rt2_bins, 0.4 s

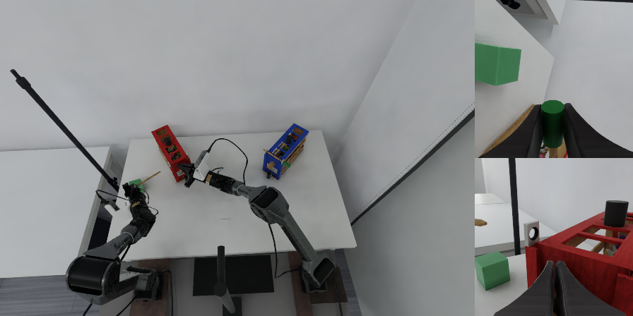R 429 199 125, 42 91 4, 91 -42 1, 0. L 320 368 151, 80 45 -40, 30 28 91, 15. Camera -150 -37 1032, 56 -1 -83, -4 -100 -2

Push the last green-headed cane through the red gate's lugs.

0 128 128 128 128 128 128 255 140 116 123 128 133 121 255
